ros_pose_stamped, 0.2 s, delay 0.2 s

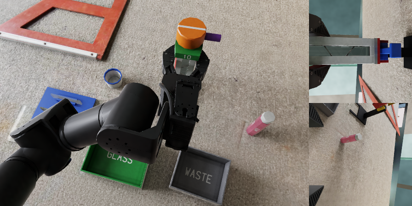R 265 -449 253, 73 32 -60, 38 -92 -3, 108. L 526 6 272, 95 4 -30, -5 100 0, 52. Camera 157 -5 761, 40 10 -91, 25 -97 0
right_pose: {position: {x: 0.2649, y: -0.4489, z: 0.2529}, orientation: {x: -0.879, y: -0.166, z: -0.436, w: 0.101}}
right_gripper: {position: 0.1078}
left_pose: {position: {x: 0.5264, y: 0.0058, z: 0.2723}, orientation: {x: -0.019, y: 0.805, z: 0.013, w: 0.593}}
left_gripper: {position: 0.0518}

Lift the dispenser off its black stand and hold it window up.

right_pose: {position: {x: 0.3181, y: -0.4199, z: 0.2589}, orientation: {x: -0.830, y: -0.238, z: -0.495, w: 0.092}}
right_gripper: {position: 0.0948}
left_pose: {position: {x: 0.5288, y: 0.0030, z: 0.2754}, orientation: {x: -0.082, y: 0.822, z: -0.054, w: 0.561}}
left_gripper: {position: 0.0381}
